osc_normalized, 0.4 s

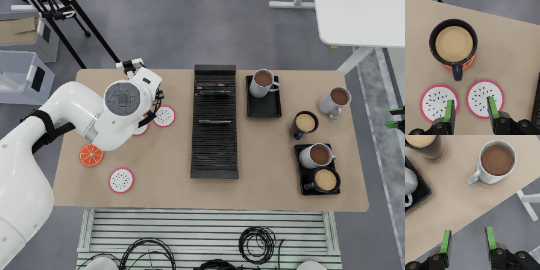R 553 -592 198, 19 34 -92, 87 -50 0, 42. L 633 221 151, 43 13 -89, 30 -96 0, 42. Camera 294 2 855, 29 2 -96, 1 -100 -2

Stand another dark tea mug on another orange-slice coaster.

[0.000, 0.000, 0.000, 0.000, 0.000, 0.000, -0.03, -0.156, -0.637, 0.042, -0.003, -0.039, -0.346, -0.03]
